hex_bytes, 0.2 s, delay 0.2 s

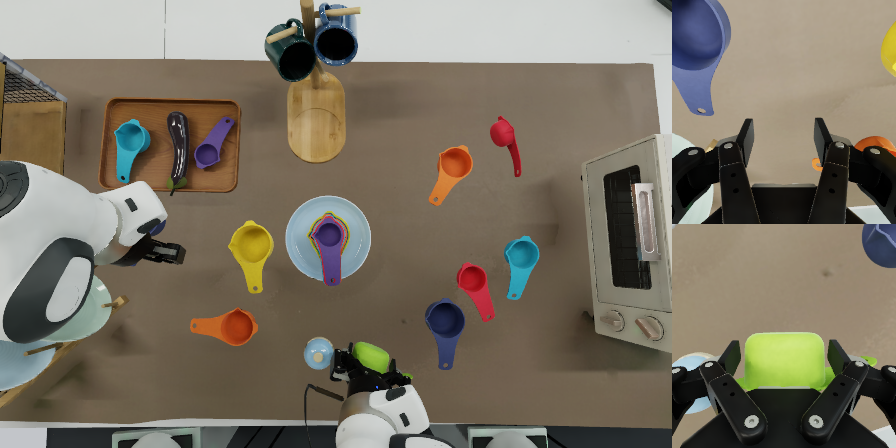R 72 718 -184, 13 94 31, 93 -1 -36, 88. L -328 648 12, -2 99 -16, 99 -1 -15, 55. Camera 753, 0 99 11, 100 0 0

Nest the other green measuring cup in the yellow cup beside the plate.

80080080080080080000C7FE75781380884C833624
